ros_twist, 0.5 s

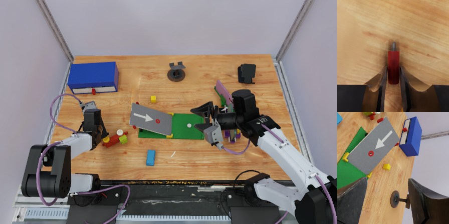R 222 -77 230, 7 94 -33, 50 25 83, 59. L 280 333 19, 65 25 -72, 35 -93 0, 15. Camera -196 -4 958, 52 2 -85, 1 -100 -2

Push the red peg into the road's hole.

right_twist: {linear: {x: 0.000, y: 0.000, z: 0.000}, angular: {x: 0.00, y: 0.00, z: 0.00}}
right_gripper: {position: 0.060}
left_twist: {linear: {x: 0.017, y: -0.003, z: 0.062}, angular: {x: 0.00, y: -0.09, z: -0.01}}
left_gripper: {position: 0.000}
